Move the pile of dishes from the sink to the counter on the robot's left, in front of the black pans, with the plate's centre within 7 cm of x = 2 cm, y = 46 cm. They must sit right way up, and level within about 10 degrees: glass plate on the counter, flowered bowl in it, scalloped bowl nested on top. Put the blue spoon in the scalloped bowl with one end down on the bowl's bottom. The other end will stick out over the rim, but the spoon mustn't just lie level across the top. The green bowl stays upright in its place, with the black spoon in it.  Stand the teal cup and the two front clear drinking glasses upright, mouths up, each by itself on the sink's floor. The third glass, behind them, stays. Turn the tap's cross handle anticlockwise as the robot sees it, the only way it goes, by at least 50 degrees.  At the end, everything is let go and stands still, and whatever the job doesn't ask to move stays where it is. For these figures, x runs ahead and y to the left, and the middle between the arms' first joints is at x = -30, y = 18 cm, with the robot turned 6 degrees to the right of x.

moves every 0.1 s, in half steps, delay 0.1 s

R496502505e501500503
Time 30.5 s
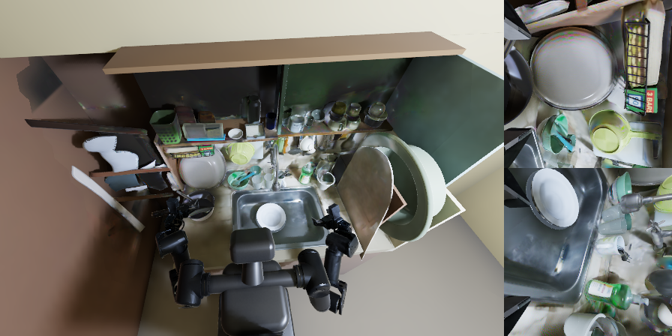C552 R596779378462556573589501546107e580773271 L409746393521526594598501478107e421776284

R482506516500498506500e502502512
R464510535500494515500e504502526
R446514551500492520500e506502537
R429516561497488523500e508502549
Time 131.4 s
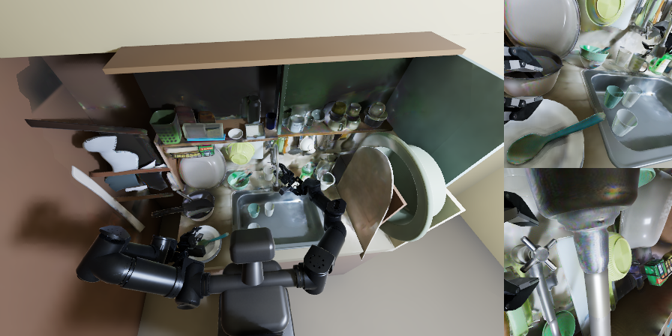C552 R537754452432484571526403503071e594726342 L425766350535556575509578438035e384655288

R494494508
R494494508
R498494506502502501460
R499494502502502501460
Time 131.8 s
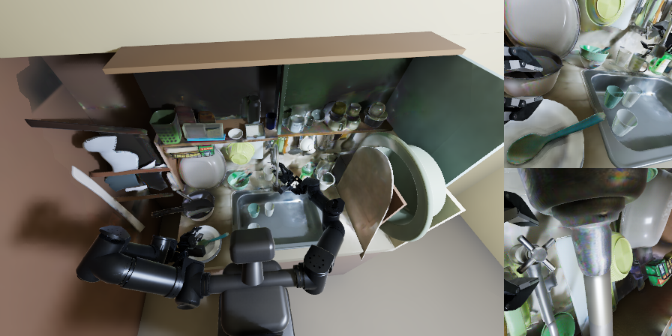C552 R536753453432484571526403502065e592726343 L425766350535556575509578438035e384655288

R500496500500500500470
R500502500498500499482
R500502500500500500482
R500502500500500500482
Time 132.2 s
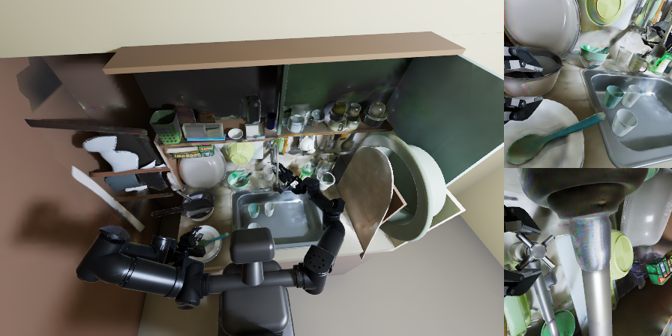C552 R536752454433483572526404502048e593726343 L425766350535556575509578438035e384655288

R500502500499498491490
R500500500501498483490
R500500500502498475490
R500500500502498470490
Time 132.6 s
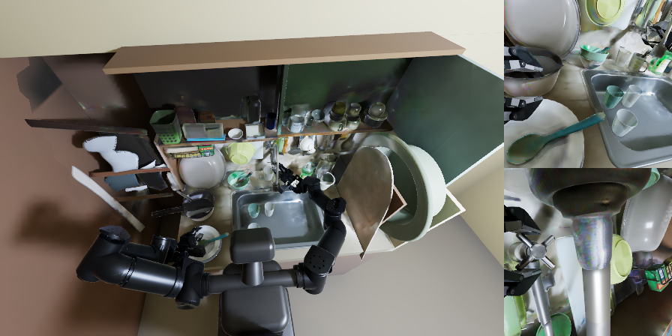C552 R536752454431488571519402502048e594724343 L425766350535556575509578438035e384655288

R500498500501498468490
R500498500501496468490
R500498500501496468490
R500498500501498468490
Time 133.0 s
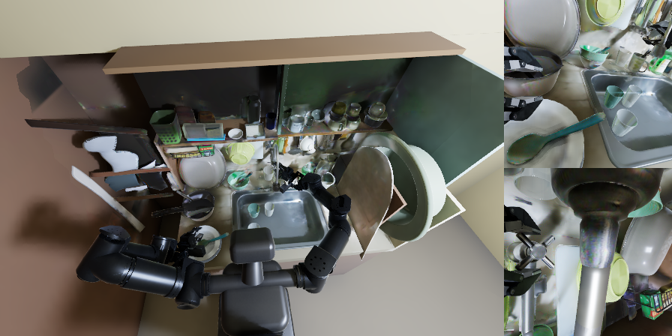C552 R536752454428504569496400501048e598718342 L425766350535556575509578438035e384655288

R500498500501498468490
R498498499500496470490
R498496499500496470490
R498496499501498468490
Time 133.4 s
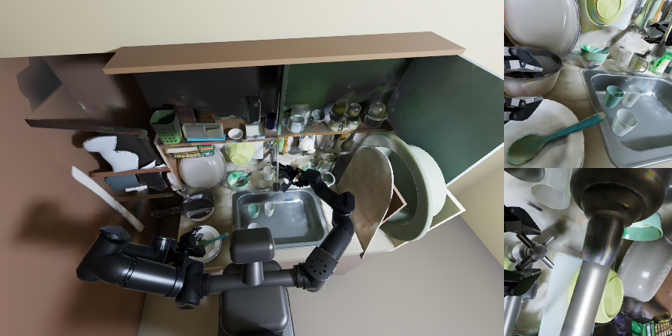C552 R536752454429521568473404501048e600713341 L425766350535556575509578438035e384655288

R498496499502498468490
R498496499500496470490
R498496499500496470490
R498496499500498470490
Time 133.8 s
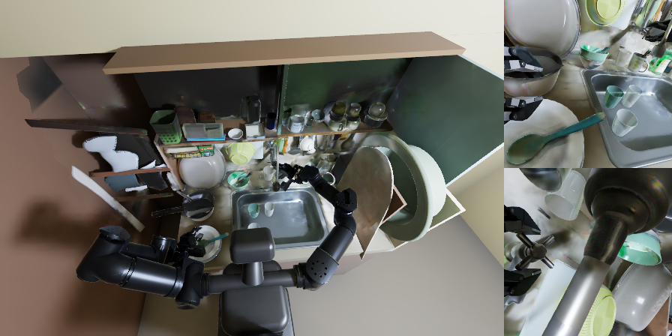C552 R536752454435537567451413500048e600707342 L425766350535556575509578438035e384655288

R498496499500498470490
R498496499500496470490
R496496498499496476490e488468508
R498496499500498480490e491472507
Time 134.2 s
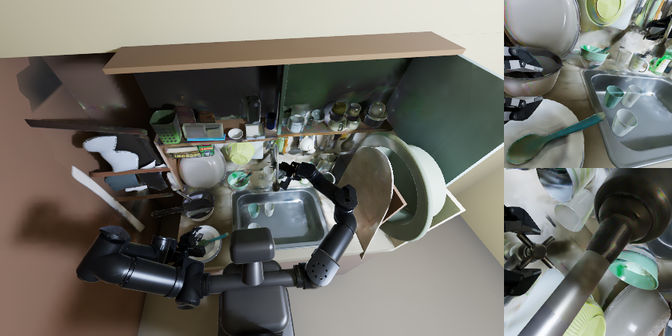C552 R536752453443550565433426500048e599703343 L425766350535556575509578438035e384655288

R498496499500498489490
R497496501
R498496499
R498496499
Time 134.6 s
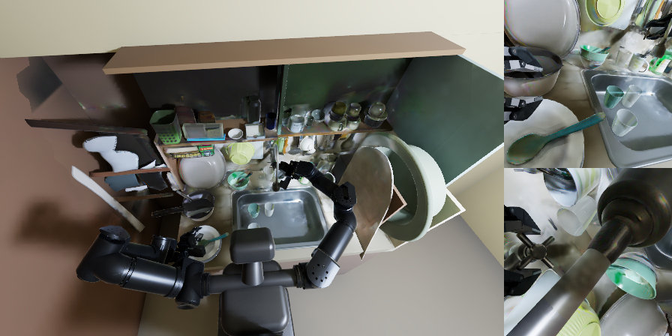C552 R536752453447554565428430499048e598700344 L425766350535556575509578438035e384655288

R498496499
R498496499
R498496499
R498496499
R498496499502500501528
R498496499502500501528
R499496502500500500522
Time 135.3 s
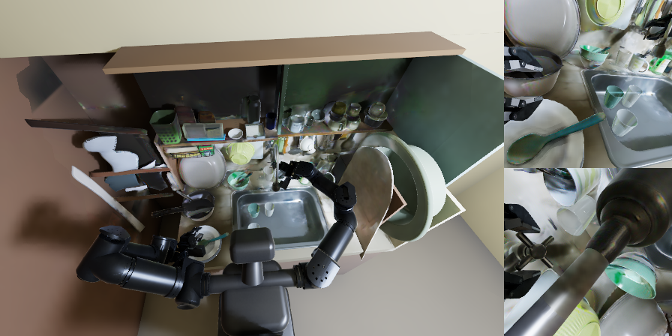C552 R536752453446554565428430499061e598700344 L425766350535556575509578438035e384655288

R501496503500500500506
hold
hold
hold
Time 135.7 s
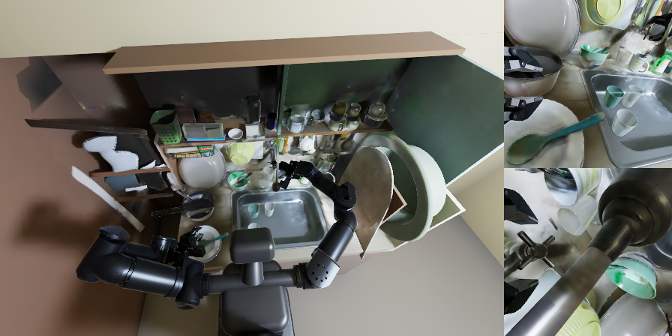C552 R536751453447554565428430499075e599699343 L425766350535556575509578438035e384655288

R507490490
R516482478
R531470468
R538462462
R534464466
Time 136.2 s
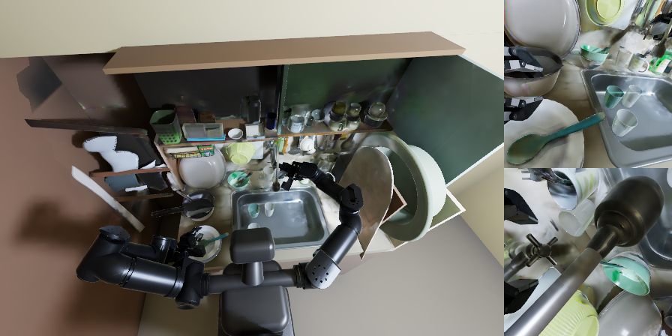C552 R539748448446554564428430499075e604698339 L425766350535556575509578438035e384655288

R526472474
R514486487
R506494496
hold
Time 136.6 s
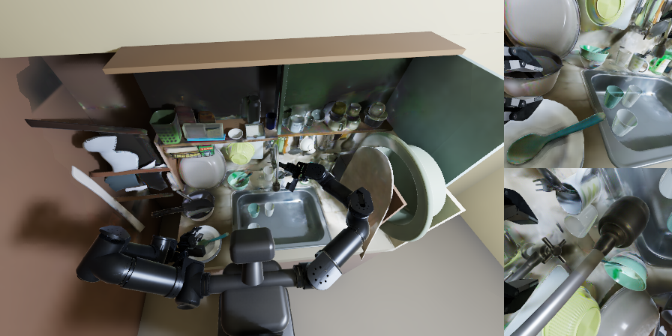C552 R544743444446554565429430499075e609696334 L425766350535556575509578438035e384655288

hold
hold
hold
hold
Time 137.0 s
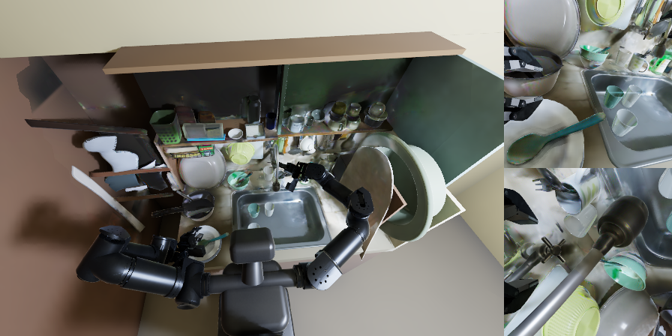C552 R544743444446554565429430499075e609696334 L425766350535556575509578438035e384655288

hold
hold
hold
hold
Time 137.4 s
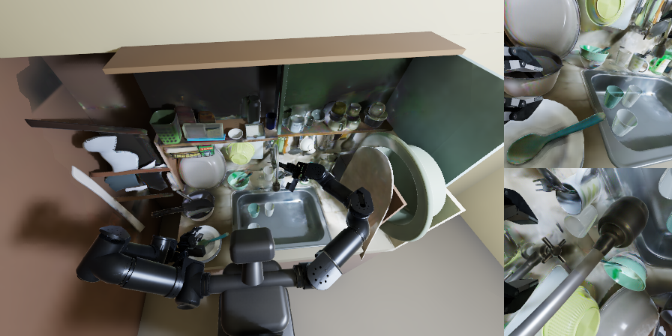C552 R544743444446554565428430499075e609696334 L425766350535556575509578438035e384655288

hold
hold
hold
hold
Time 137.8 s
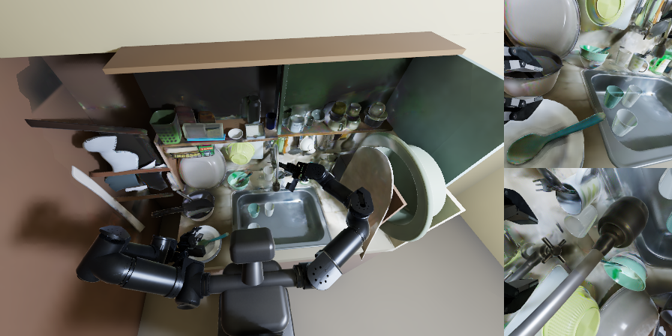C552 R544743444446554565428430499075e609696334 L425766350535556575509578438035e384655288

done
